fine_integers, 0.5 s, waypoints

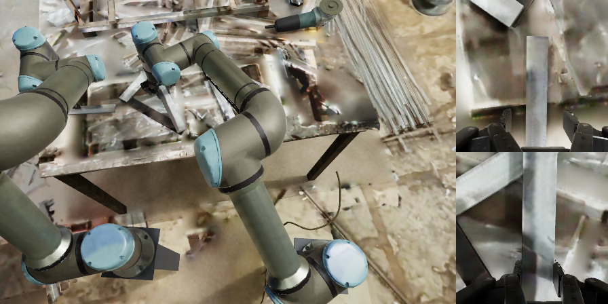R 594 284 38, 0 0 -100, 52 -86 0, 38. L 519 584 75, 0 0 -100, -99 -13 0, 65. Camera -47 -3 1017, 38 2 -92, 6 -100 1
59425,28416,3807,-30232,-8385,26,3820,51887,58383,7531,-23561,20701,9,6481

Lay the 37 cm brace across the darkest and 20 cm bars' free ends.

59371,28437,2038,-30239,-8410,70,0,51746,58210,1651,-23591,20726,33,6440
